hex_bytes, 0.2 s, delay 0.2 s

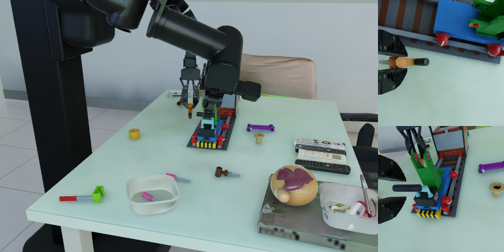R 59 388 1112, -11 69 72, -16 70 -69, 26. L 3 472 1415, -2 98 -20, -100 -1 4, 20. Camera 556, 0 37 93, 100 0 0

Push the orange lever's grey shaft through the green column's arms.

800800800800800800BF092288B8338217F5752FFF
